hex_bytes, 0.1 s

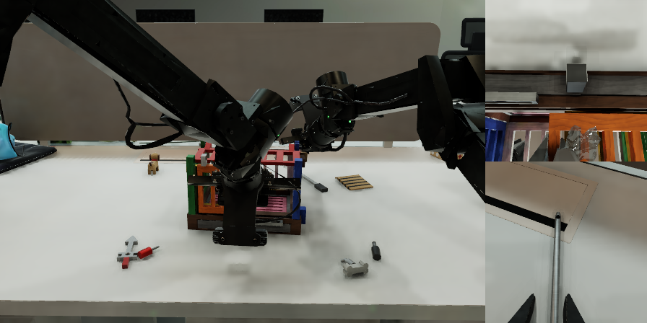R 135 279 910, -31 59 75, 92 -1 38, 22. L 6 280 624, 7 71 70, -99 0 11, 8. Camera 343, 0 32 95, 100 0 0

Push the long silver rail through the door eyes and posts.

800800800800800800C1F7FB803803800800800FFF
